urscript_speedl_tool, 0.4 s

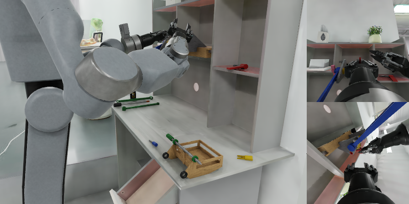R 116 -44 985, 18 -45 87, -92 -39 -2, 45. L 99 -16 1043, 88 -28 38, 39 0 -92, 9. Camera 410, 0 28 96, 100 0 0

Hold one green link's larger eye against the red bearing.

speedl(in_tool([-0.005, -0.003, -0.003, 0.10, 0.10, 0.10]), a=5) # right
rq_move(155) # right
speedl(in_tool([-0.001, 0.000, -0.028, 0.00, 0.00, 0.00]), a=5) # left
rq_move(198) # left
